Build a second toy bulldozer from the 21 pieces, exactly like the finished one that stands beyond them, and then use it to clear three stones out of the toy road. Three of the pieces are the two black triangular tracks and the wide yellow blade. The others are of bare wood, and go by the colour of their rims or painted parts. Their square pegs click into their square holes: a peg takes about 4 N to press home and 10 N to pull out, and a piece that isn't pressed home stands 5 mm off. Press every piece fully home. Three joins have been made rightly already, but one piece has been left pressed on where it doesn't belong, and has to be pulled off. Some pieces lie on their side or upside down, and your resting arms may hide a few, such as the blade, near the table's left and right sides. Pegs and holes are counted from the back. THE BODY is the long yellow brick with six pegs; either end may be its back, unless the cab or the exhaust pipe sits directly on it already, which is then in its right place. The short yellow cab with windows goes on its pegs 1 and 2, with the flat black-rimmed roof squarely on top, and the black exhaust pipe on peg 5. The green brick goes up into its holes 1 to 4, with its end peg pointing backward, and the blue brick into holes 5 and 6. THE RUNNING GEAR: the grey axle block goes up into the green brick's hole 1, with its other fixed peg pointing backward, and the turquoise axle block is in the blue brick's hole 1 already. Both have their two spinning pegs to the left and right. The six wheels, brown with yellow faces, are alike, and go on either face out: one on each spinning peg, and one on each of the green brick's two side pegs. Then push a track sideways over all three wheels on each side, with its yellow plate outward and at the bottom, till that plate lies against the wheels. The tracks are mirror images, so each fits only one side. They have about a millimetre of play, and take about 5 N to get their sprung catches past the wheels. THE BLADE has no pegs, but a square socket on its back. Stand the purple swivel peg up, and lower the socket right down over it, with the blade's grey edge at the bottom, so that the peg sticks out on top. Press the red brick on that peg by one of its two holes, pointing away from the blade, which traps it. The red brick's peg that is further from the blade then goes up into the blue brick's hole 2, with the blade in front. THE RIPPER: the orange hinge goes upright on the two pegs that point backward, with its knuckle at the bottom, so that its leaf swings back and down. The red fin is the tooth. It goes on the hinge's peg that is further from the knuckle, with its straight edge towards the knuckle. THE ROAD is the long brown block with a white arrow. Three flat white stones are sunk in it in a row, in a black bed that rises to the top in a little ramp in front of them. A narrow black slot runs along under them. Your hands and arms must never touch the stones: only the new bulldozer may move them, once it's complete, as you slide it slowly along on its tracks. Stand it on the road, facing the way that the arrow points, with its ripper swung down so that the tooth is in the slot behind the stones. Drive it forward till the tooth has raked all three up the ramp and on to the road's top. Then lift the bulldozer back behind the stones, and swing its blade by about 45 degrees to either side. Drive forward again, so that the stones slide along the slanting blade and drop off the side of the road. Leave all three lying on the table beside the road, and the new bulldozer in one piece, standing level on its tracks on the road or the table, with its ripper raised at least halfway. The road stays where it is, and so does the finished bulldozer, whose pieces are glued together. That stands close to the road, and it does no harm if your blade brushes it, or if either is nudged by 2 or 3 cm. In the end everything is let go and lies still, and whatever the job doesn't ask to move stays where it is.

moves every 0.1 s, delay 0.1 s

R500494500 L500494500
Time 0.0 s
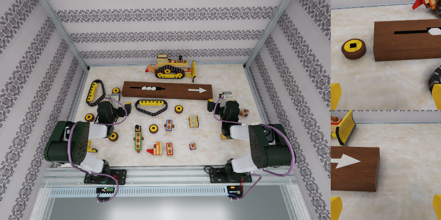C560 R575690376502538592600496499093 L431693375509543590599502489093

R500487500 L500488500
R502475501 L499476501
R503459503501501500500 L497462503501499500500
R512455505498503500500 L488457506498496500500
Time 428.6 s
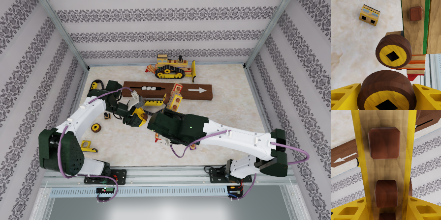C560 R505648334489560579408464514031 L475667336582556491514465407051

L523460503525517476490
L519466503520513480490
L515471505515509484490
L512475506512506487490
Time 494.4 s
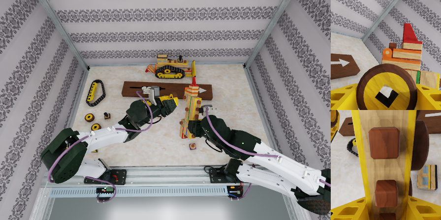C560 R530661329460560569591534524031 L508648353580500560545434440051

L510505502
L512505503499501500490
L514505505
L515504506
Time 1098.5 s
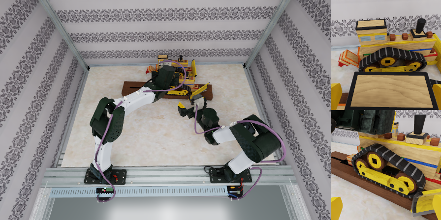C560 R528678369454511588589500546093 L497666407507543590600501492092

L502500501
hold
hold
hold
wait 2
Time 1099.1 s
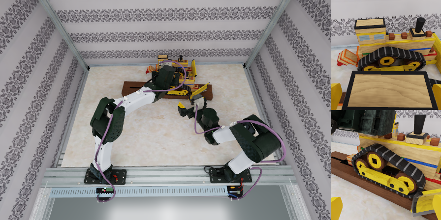C560 R528678369454511588589500546093 L497666407507543590600501492092

hold
L501500500500500500460
L501500500500500500460
L500499500500500500460
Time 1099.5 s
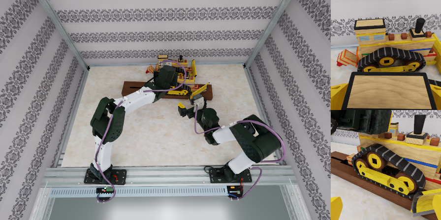C560 R528678369454511588589500546093 L498666407508543590600501491063

L499500500500500500460
L499500500500500500460
L499500500500500500460
L500500500
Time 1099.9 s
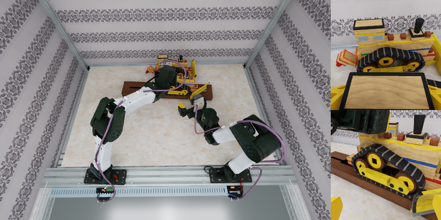C560 R528678369454511588589500546093 L498666407508543590600501491063

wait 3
L506503496499501499490
L514506492497503499490
L520506490497504498490
L524506490497504496490
L528505489497504495490
L533503488498505493490
L534503487498505493490
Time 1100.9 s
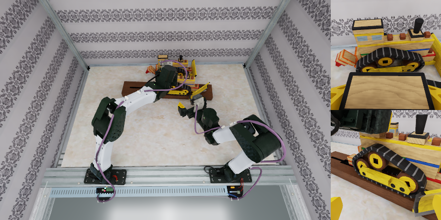C560 R528678369454511588589500546093 L499666408507543590600501492063

L534503487498505494490
L534503487497505494490
L533503487497505494490
L533503486497505494490
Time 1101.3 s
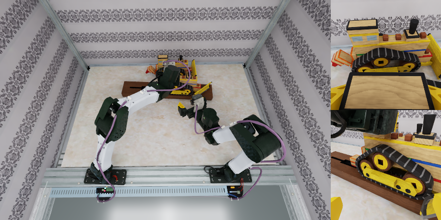C560 R528678369454511588589500546093 L503666408506543590600501493063

L532503486497505494490
L533503486498505493490
L535503485498505493490
L536503485498505493490
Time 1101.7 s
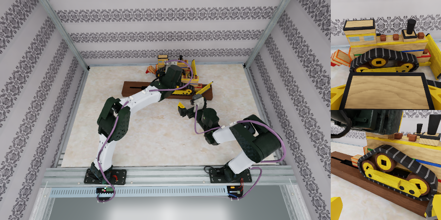C560 R528678369454511588589500546093 L504666408505543590600502494063

L537503485498506492490
L537504485498506492490
L537504485497506492490
L538503485497507492490
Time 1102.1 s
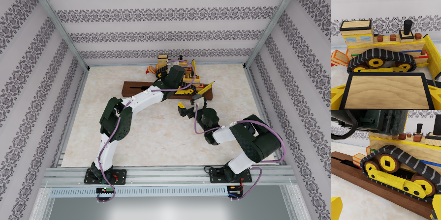C560 R528678369454511588589500546093 L506666408504543590600502495063

L537503484497507492490
L535503484498507493490
L535503484497506493490
L533503485497506493490
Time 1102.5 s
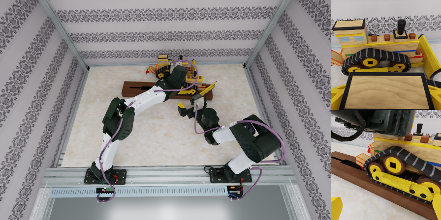C560 R528678369454511588589500546093 L510666407504543590600501494063

L530503485497506493490
L527503485498506493490
L525503485498506493490
L519503488498505495490
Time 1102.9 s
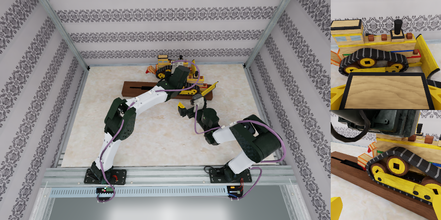C560 R528678369454511588589500546093 L511666407505543590600501494063

L515502490498504496490
L511502492499503497490
L509502493499502498490
L507502494
L504501496499501499490
L502500497
L500500498500500500490
L498499499
hold
L500500498
L502500497
L502500497
L502500497
L502500497
L502500497
L501500497
L500500498
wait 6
L503487500503501497490
L506474501505501493490
L506463502508501491490
L506453503510500488490
L506446504511500487490
L506439504512500486490
L506435504512500486490
L506430503511500486490
L506425503511500487490
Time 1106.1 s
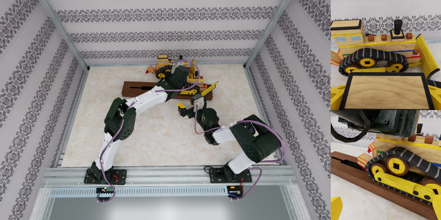C560 R528678369454511588589500546093 L511666407505543590600501494063

L506426504512500486490
L505428505513499486490
L504428506514498485490
L504428506515497485490
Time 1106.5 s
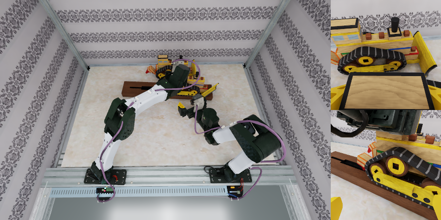C560 R528678369454511588589500546093 L512665407506546589600502492063

L504428506515497485490
L504428507515497485490
L504428507515497485490
L504428507515497485490
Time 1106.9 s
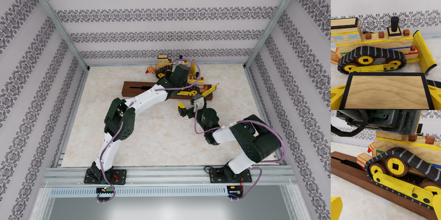C560 R528678369454511588589500546093 L512665406507547588600502491063

L504428507515497484490
L504428507516497484490
L504428507516497484490
L504428507516497484490
L504428507516497484490
L500500500500500500490
L500500500
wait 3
L499493500501499499490
L499487500
L498481500502498498490
L498476500503497498490
L497470500503497498490
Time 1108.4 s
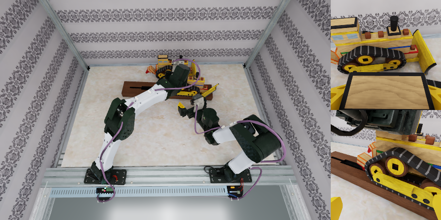C560 R528678369454511588589500546093 L512665406507547588600503491063

L497465500504496497490
L497462500505496496490
L496460501506495496490
L496458500506495495490
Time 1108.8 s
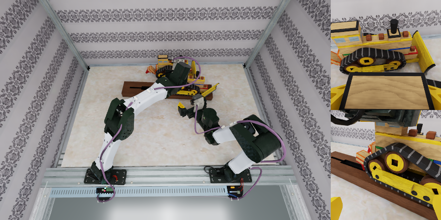C560 R528678369454511588589500546093 L512662406506548587600503491063

L495455500507494495490
L496460501507495495490
L498462502508495494490
L499463503509495493490
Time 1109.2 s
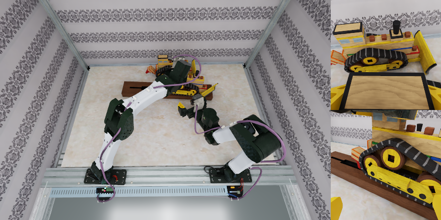C560 R528678369454511588589500546093 L511661405504550586600505492063

L500462504509496492490
L500462504509496492490
L501461504510496492490
L501461504510496492490
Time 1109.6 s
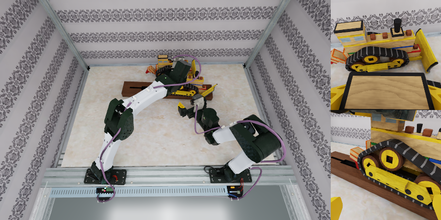C560 R528678369454511588589500546093 L511661405504551586599506492063

L501461505510496492490
L501461505510496492490
L501461505510496492490
L501461504510496492490
L501461504510496492490
L501464504509496492490
L501467503508496493490
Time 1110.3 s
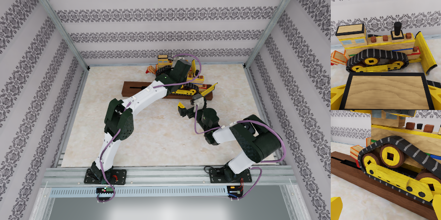C560 R528678369454511588589500546093 L511659405504549587600505493063

L501469503508497493490
L500471503508497494490
L500474503507497494490
L500474503507497494490
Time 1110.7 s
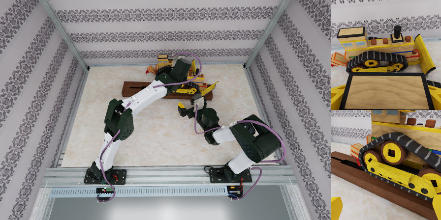C560 R528678369454511588589500546093 L511658406504549587600504494063

L500474502507497494490
L500474502507497494490
L500474503507497494490
L500474503507497494490
L500474503507497494490
L500474503507497494490
L500474502507497494490
L495475503507498494490
L490477503506498495490
L482478503506499495490
L474479503506499495490
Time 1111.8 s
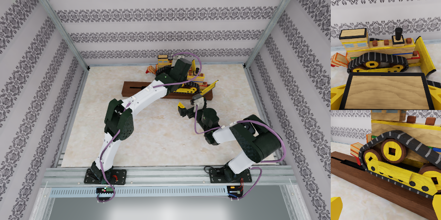C560 R528678369454511588589500546093 L510657406503548588600503495063

L462478503506500496490
L452474507506500496490
L459470508507500495490
L460468509508501495490
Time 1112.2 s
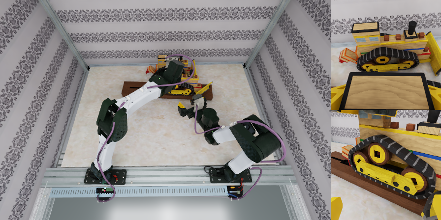C560 R528678369454511588589500546093 L500659405501549587600504497063

L462471507508503494490
L472476503507504495490
L468478502506505496490
L465480504506505497490
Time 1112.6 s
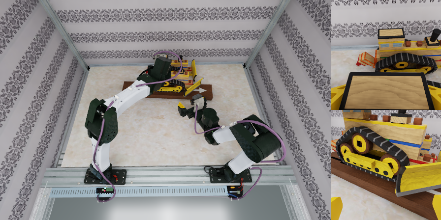C560 R528678369454511588589500546093 L488656407499548588600503499063

L471481503506505496490
L466480504507504497490
L464478504507504496490
L472479502507505496490
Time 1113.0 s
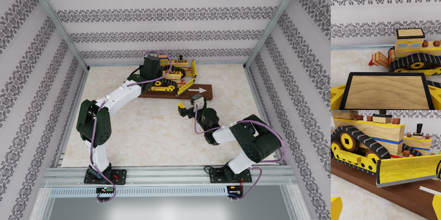C560 R528678369454511588589500546093 L475657408499548588600503500063

L468478503507505497490
L466479504508506497490
L473480502508506496490
L469481502507506497490
